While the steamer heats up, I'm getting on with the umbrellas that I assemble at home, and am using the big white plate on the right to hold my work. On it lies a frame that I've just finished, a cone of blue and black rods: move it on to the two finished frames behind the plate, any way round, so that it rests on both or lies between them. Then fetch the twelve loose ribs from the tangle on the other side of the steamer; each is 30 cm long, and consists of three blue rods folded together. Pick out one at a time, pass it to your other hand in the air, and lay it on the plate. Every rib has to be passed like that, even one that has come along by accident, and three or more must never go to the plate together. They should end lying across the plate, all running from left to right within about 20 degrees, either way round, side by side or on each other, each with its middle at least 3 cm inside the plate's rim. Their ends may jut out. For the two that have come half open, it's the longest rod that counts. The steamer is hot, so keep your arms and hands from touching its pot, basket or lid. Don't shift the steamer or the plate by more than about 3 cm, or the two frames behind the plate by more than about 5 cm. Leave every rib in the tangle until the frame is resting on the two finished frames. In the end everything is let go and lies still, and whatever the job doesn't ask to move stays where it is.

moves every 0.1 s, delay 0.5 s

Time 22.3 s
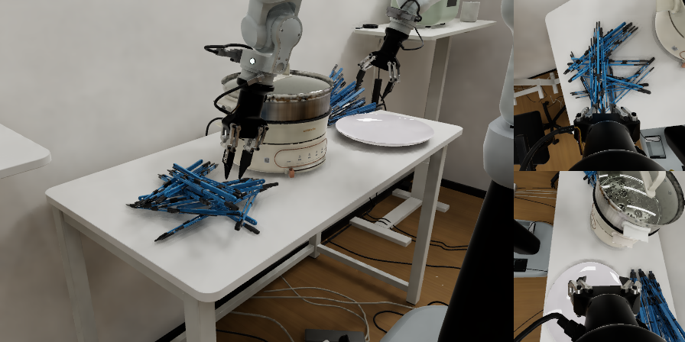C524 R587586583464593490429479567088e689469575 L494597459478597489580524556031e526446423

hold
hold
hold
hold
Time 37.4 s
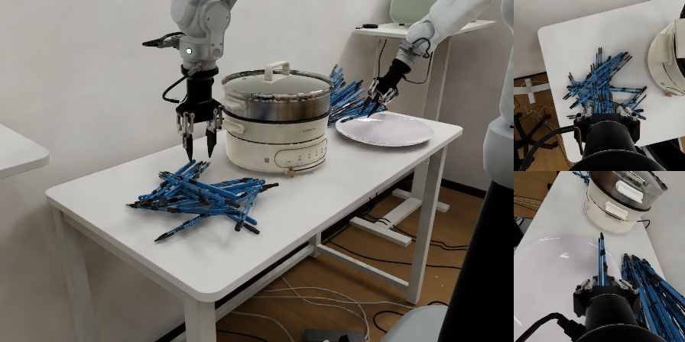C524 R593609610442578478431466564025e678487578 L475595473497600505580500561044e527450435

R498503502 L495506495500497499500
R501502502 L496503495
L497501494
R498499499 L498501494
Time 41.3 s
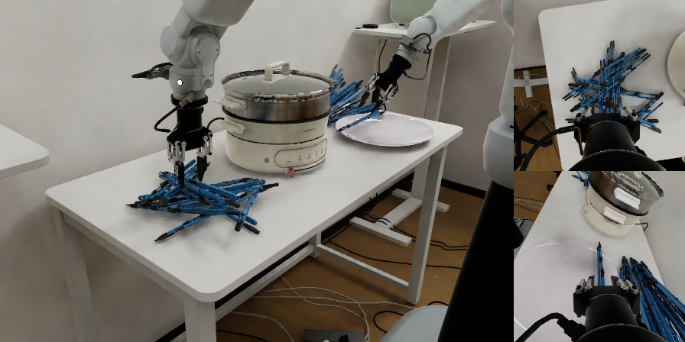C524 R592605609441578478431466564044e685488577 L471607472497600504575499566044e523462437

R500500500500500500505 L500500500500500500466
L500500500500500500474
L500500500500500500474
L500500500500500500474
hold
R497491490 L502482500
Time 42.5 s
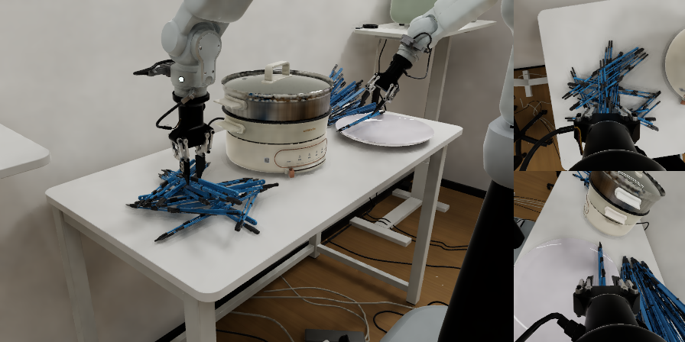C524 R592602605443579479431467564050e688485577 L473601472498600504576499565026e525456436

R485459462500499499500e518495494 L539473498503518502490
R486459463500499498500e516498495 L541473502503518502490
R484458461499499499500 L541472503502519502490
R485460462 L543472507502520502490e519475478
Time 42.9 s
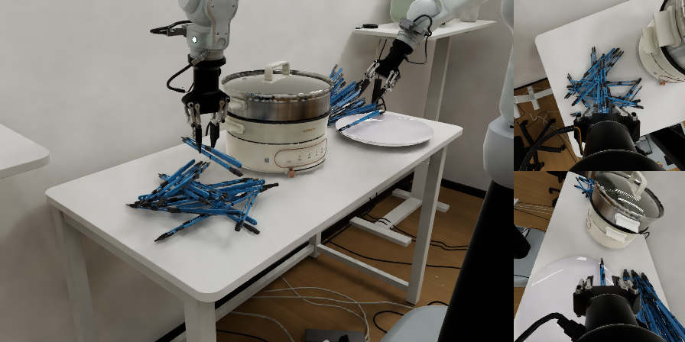C524 R588589592446582479430470565050e695479575 L484585471495600506591502542026e532439430

R486460462500499499500 L543471511502520502490e519477478
R487460462500500498500 L545470516503519501490
R485459462500499499500 L545470517503519502490
R485460460500498499500 L543470520502520503490
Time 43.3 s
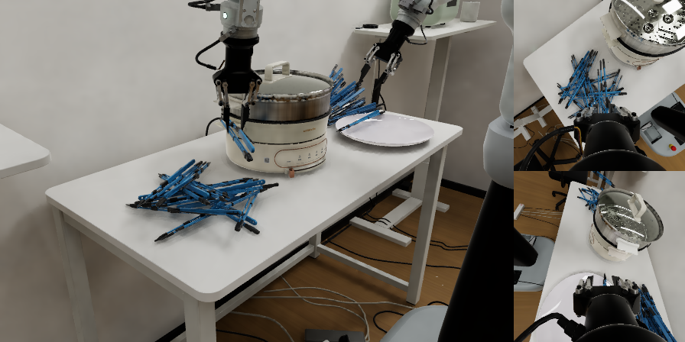C524 R584575578450584479429474565050e701476573 L499575472494599511599504517026e539427422

R486461461501498498500 L542471522502520503490
R486461460501498498500e486490503 L538471526502520503490e517487490
R486461460500498499500e484488503 L537472527502520503490e513491490
R487465464500498499500 L531475528502518502490
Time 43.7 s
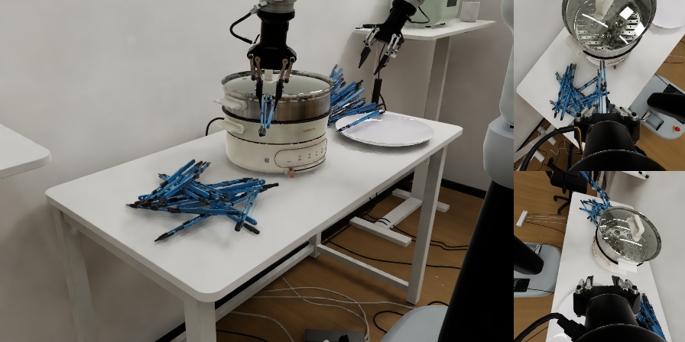C524 R580560564452585479429476566050e701472573 L516563477494599516599508489026e547418417

R489470470 L525479525502515502490
R490474473501499499500 L520481524502513502490
R489471469500499498500 L524475528502515503490e503498497
R487467463500499498500e474452490 L527469534502517503490e502499497
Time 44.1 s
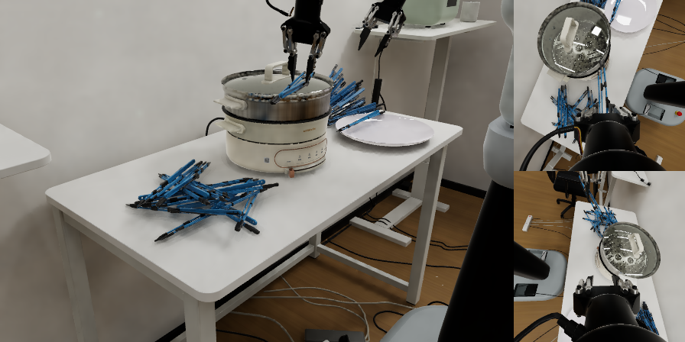C524 R575546549455587478428479566050e697468573 L531552487495598519591512461026e555412415

R484476468e474451489 L522470529503511501490
R487489481504498499500 L509476517502504501490
R490497485 L504483508
R491498487 L503486507
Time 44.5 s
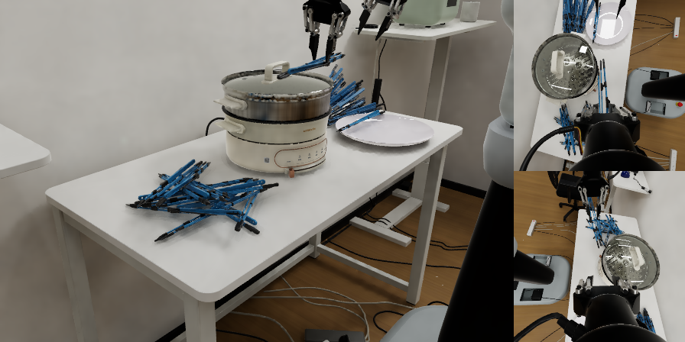C524 R572536539458588478428482567050e690460573 L541545496497598521581515443026e559409415

R493498490 L502489505e500500496
R494499492e490479491 L502491504e499500496
R495499493e491477489 L502492504501501500490
R496499495 L501491504
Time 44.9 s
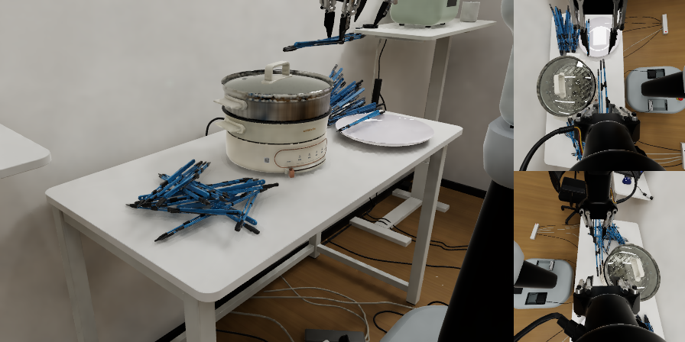C524 R567529529459589479427482566050e683449570 L548535505498597523574517435026e560408415

R495499495 L501490504
R495499494e491481490 L501491504
R497499495e493477487 L500494503
L499497501
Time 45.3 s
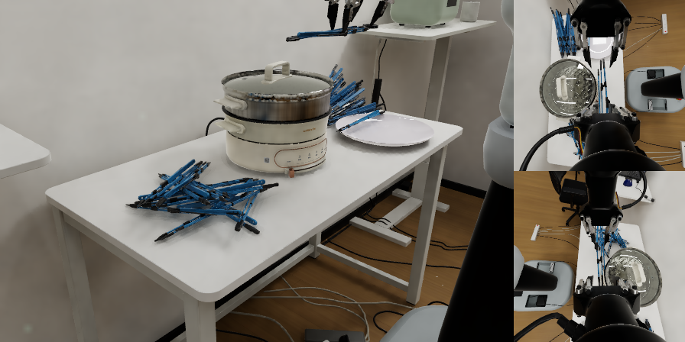C524 R564529525459589478427482566050e678444568 L549532506498597522574517435026e562408414

L499498500
hold
hold
hold
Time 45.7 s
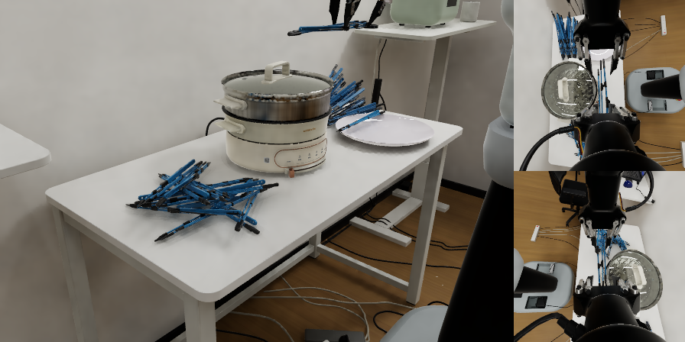C524 R563529523459589478427482566050e676438566 L550530507498597523574517435026e562407414

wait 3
R499503499
R497505499
R498507498e492487491
R499505499e494486491
R500502503
hold
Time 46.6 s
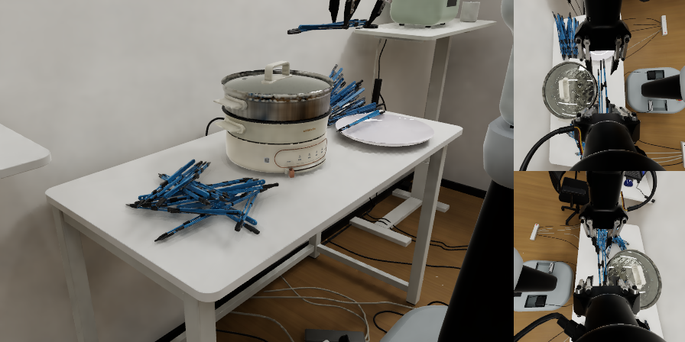C524 R563528524459589479427482565050e675435564 L550529507498597523574517435026e563407414

hold
hold
hold
R500500501500500500460
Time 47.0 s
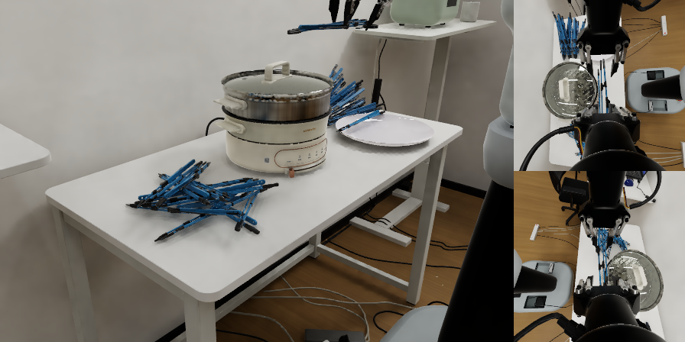C524 R562530523459589479426482565050e673432562 L550529507498597523574517435026e563407413

R500500501500500500460
R500500501500500500460
R500500500500500500478
R500500500500500500478
R500500500500500500478
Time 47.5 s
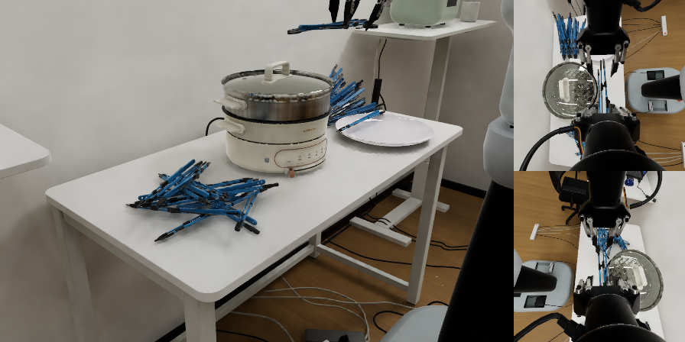C524 R562530523459589479426482565041e673432562 L550529507498597523574517435026e562407413

hold
hold
hold
hold
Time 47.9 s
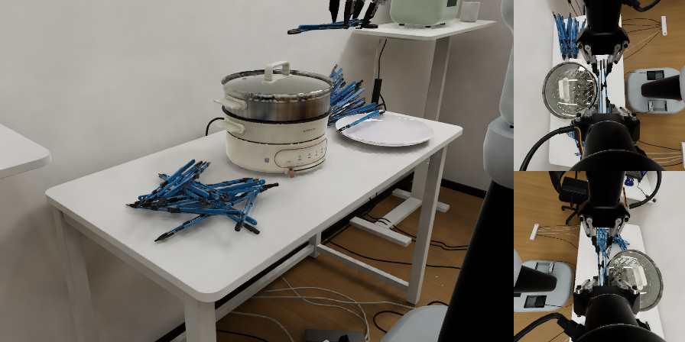C524 R562530523459589479426482565024e673432562 L550529507498597523574517435026e562407413

R500504500 L500504500500501500514
R500508500 L500508500500501500509
R507518506e499494496 L494508492499499499507
R513525511e502495496 L487505484499498499500
R520527519 L481504481499497499500
R521524520 L481506481498497499500
R523520522 L480510484498497499500
R525518522 L479512486499497498500
R525515523e524508503 L479515488499497498500
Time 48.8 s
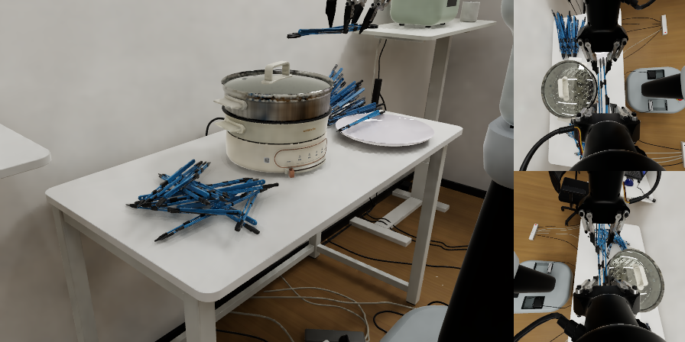C524 R564536526459589479426482565024e674432562 L547531505498597523575517435035e561408413

R524513523e524509502 L479517490498496499500
R524512524 L480518491498497499500
R524512524498501500490 L480518491499497499500
R524513525 L480519491499497498500
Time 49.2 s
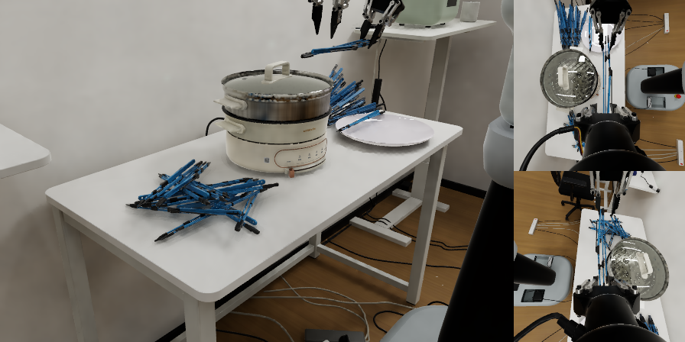C524 R572544535460589479426481565024e680435563 L539534498498598521577515438035e558410410

R522513527 L480519492499497498500
R521513527 L479519492498497499500
R521514527e524520503 L479519491498497499500
R521515527e523522503 L479519492499497499500
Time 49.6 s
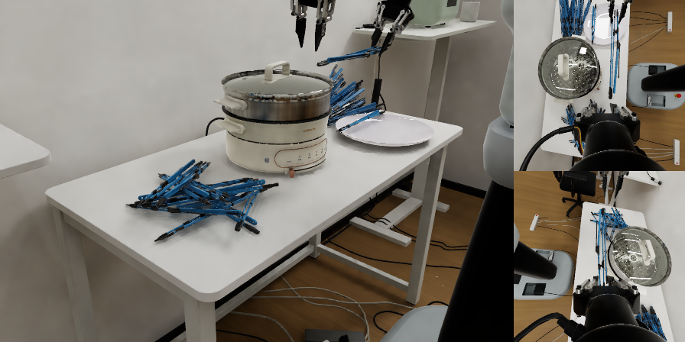C524 R581550544460589478426482564024e689439564 L531541494498598519580513442035e554413410

R519515526 L479519491499496498500
R519517526499502499490 L480518491498496498500
R519517527 L479518491498497499500
R519517527e514518502 L479519492499497499500e483516500
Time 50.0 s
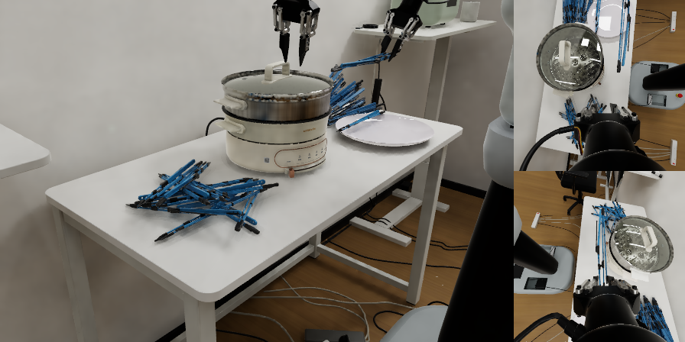C524 R590555554460589478426483564024e697444565 L523548491499599517583510445035e548417412

R519518527e514520502 L479519491499497499500e483517499
R517518527 L480519491498497498500
R517519527 L480518492498497498500
R518520527 L479519492499496499500
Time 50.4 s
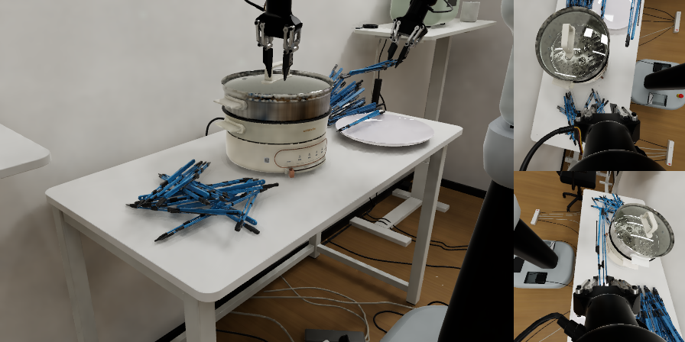C524 R597561565460589478426483565024e704450566 L515555488500599515586508449035e543421413

R519520527 L479519491499496499500
R518520528 L480519491498497499500
R518521528 L479519491498497499500
R518521527e499514505 L479519491498497499500e486519501
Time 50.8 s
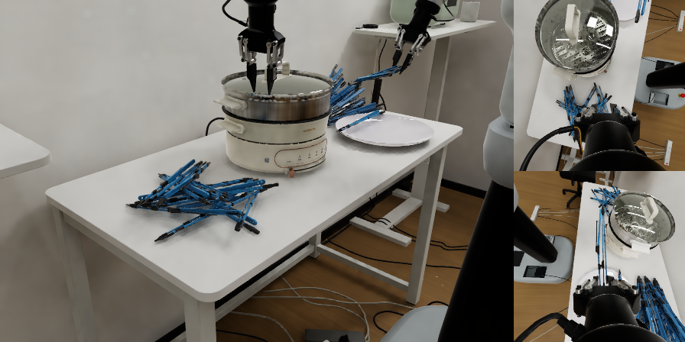C524 R604568576460589478426483565024e707456567 L506562484501599513588505453035e538427414

R518521527e498515505 L479519490498497498500e486520500
R516521527 L480519492499496498500
R516522528 L479519493499496499500
R515521528 L480519492499497499500
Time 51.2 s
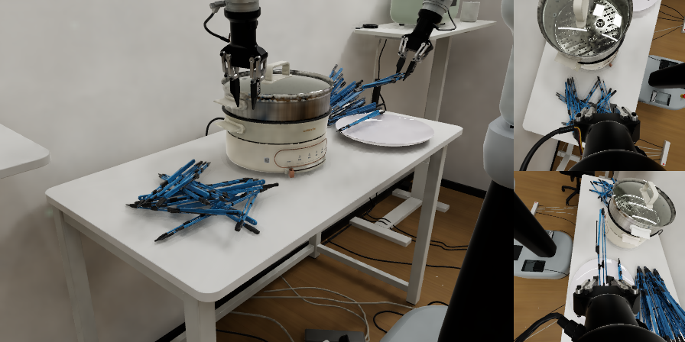C524 R610574585460589478426483565024e707459568 L499568481502599512590504456035e534432416

R514521528 L479519492499497499500
R513522528500501498490 L479519491498496499500
R512523528 L479519491498496498500
R509523528e480518509 L479519491499497498500
